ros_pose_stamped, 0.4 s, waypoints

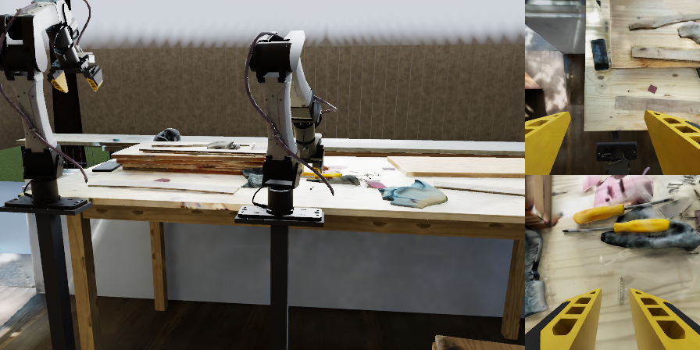R 295 -368 55, 54 -8 -84, -14 -99 0, 32. L 278 354 305, 47 -1 -88, 2 -100 2, 94. Camera -956 -406 326, 96 14 -22, 14 -99 0
right_pose: {position: {x: 0.2948, y: -0.3676, z: 0.0549}, orientation: {x: 0.956, y: -0.069, z: 0.285, w: 0.020}}
right_gripper: {position: 0.0322}
left_pose: {position: {x: 0.2775, y: 0.3544, z: 0.3047}, orientation: {x: 0.971, y: 0.012, z: 0.240, w: 0.009}}
left_gripper: {position: 0.0940}

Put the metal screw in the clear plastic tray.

right_pose: {position: {x: 0.2802, y: -0.3750, z: 0.0150}, orientation: {x: 0.965, y: -0.091, z: 0.243, w: 0.019}}
right_gripper: {position: 0.0320}
left_pose: {position: {x: 0.2776, y: 0.3544, z: 0.3049}, orientation: {x: 0.970, y: 0.012, z: 0.241, w: 0.009}}
